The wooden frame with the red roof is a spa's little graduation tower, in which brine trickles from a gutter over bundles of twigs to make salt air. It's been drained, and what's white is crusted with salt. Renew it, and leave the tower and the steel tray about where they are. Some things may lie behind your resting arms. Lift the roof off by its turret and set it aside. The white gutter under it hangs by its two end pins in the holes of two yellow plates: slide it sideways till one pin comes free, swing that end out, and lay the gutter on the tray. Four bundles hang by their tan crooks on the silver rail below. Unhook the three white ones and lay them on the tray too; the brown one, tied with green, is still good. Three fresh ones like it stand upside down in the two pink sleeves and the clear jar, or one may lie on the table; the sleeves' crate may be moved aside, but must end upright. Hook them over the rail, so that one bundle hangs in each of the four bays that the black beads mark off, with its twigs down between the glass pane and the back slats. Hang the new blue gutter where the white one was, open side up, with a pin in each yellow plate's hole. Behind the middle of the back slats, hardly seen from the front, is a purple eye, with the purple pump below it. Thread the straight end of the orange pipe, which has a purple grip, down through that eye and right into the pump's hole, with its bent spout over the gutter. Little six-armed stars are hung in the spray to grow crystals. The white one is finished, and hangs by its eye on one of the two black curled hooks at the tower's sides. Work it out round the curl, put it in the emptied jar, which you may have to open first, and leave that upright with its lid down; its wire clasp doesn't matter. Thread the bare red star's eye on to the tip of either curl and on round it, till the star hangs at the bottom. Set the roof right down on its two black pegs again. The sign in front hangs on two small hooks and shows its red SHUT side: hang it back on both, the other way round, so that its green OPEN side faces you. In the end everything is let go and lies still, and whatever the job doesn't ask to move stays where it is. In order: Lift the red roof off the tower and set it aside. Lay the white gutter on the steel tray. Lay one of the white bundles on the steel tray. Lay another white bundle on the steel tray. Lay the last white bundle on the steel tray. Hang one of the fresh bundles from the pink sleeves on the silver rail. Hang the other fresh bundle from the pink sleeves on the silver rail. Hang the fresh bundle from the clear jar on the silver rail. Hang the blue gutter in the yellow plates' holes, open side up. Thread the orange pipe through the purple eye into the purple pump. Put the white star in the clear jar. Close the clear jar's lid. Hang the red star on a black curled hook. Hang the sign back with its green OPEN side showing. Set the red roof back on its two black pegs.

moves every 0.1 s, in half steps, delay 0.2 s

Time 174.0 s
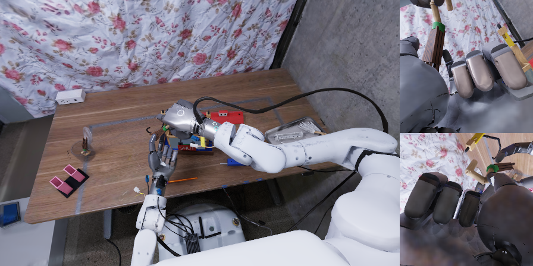C556 R474635351464583543554556438007e611614317 L464651350523417551540556573041e458663199

L501532478
L500528482
L501524486
L500520490
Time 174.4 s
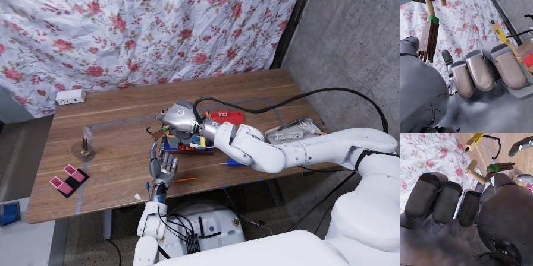C556 R474635351464583543554556438007e611614317 L464655346523417551540555573041e459661196

L500518490
L500516490
L500518490
L500516490
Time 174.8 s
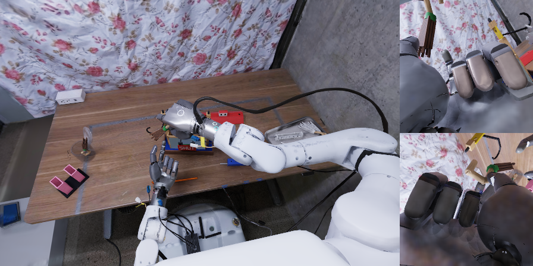C556 R474635351464583543554556438007e611614317 L464658344523417551540556573041e459661195

L499510494
L500506498
L500504500
hold
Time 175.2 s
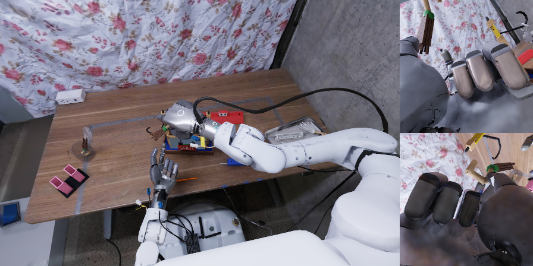C556 R474635351464583543554556438007e611613317 L464660343523417551540556573041e458660194

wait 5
R502492500504494493495 L470498496501502513500
R503484503509488486495 L441496491503502523500
R506472511514488485495 L421492489504500528500
R507468516517486479495 L426490490505502532500
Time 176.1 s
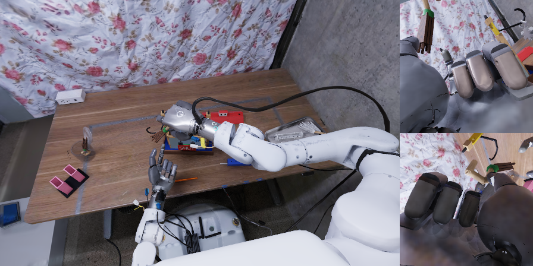C556 R474635350466584543560554442007e612611317 L460660342530419550536559572041e454660193

R507468514518482475495 L430488493507504536500
R507468516520482476495 L435492496508504539500
R506474518522482476495 L441490498508502541500
R507488516520482476495 L447490499506502540500
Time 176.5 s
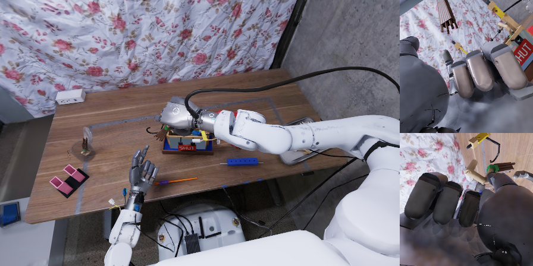C556 R475631351475584548575548456007e613602319 L447658340550426546524562575041e442658193

R507496516518482473495 L451488500508502539500
R505508513518480473495 L455486500508502539500
R504518511518480475495 L459488501506504538500
R504534509518482475495e481496514 L463486502508504539500
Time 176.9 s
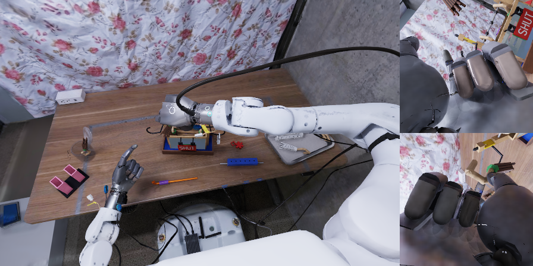C556 R476632353483581556589537473007e611595321 L438657340570442541507563577041e431655195

R505542507516482473495 L464488505508502539500
R503554505514480472495 L468488505508502539500
R503560507516480473495 L471486504508504539500
R505568505516480475495 L472486504507504536500
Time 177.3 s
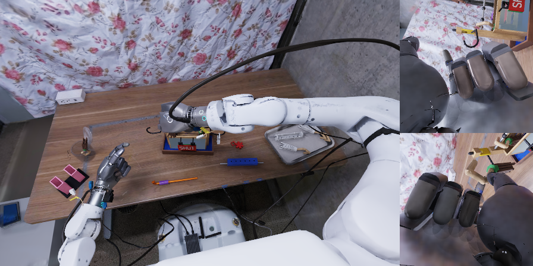C556 R477640355490576564597522489007e607594324 L432656340585462537492559580041e423652197

R503574503514480474495 L472486504507502536500
R502548500508488483495 L483488502505502524500
R501530523504494491495e484512509 L485488503505502524500
R501524551506494491495e482510508 L485492503505502532500
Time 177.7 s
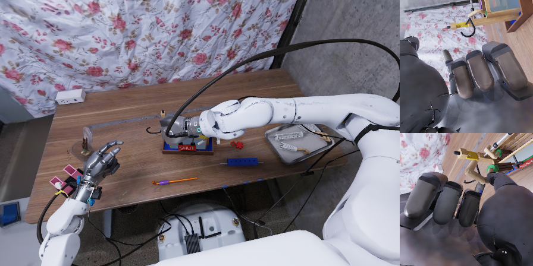C556 R478653356494571570600506503007e603595327 L427654341592481533481553583041e417649199

R502518539503496495495 L485488503506502522500
R499506512 L485488503506502522500
L485492505505502532500
L480484506508504539500
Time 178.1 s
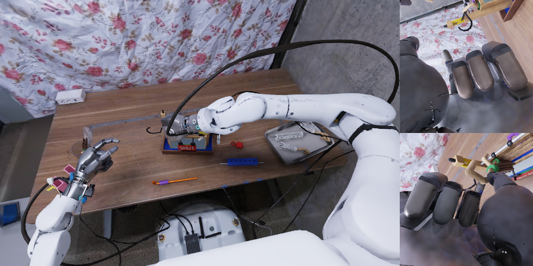C556 R479656363494569572600502506007e600596328 L426653341595498531473546585041e412646201

L482482506508504539500
L482484506508504539500
L485484505508502539500
L485484505508502537500
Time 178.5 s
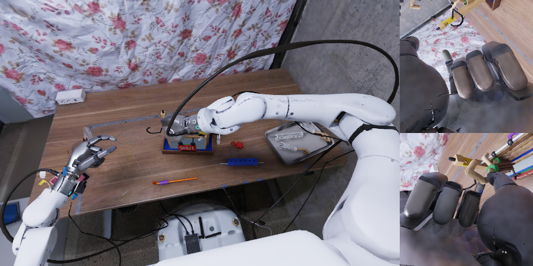C556 R479656363494569572600502506007e600596328 L423652342593523528465533588041e408642202

L489484504508504537500
L489486506506504538500
L489484506508504539500
L491484504508504537500
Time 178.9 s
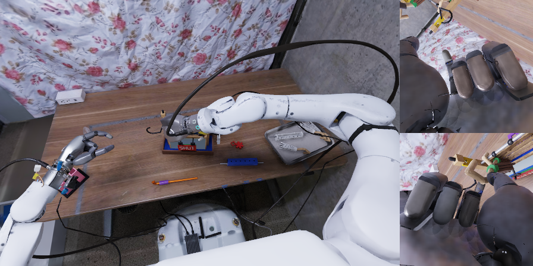C556 R479656363494569572600502506007e600596328 L420650343584547528460518590041e403637204

L491486504507504536500
L491486504506504538500
L493484505508504539500
L495484505508504537500
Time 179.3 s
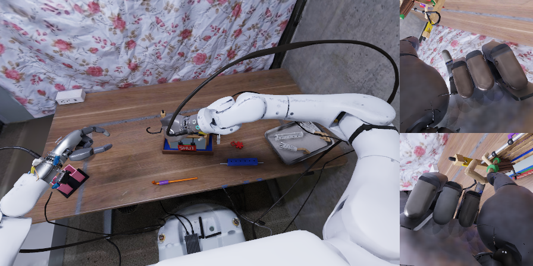C556 R479656363494569572600502506007e600596328 L418648344569567529459503591041e400632205

L495484505508504537500
L493484505508504537500
L493484503508504537500
L495484503506504538500
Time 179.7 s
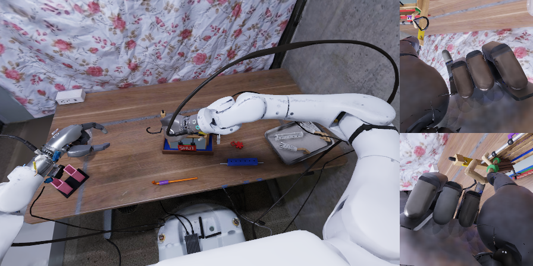C556 R479656363494569572600502506007e600596328 L416646345549582531463487592041e397628205

L497484505506504538500
L499488504506504522500
L502494500
hold
